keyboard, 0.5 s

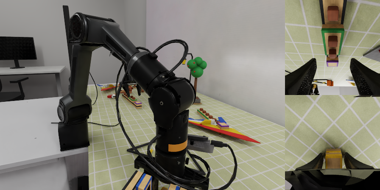R 54 305 256, 0 100 0, 90 0 -44, 48. L -49 259 892, 21 87 -45, 91 0 42, 60. Camera 319, 0 28 96, 100 -1 0

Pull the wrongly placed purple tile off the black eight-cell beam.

L> d3 f13 s7
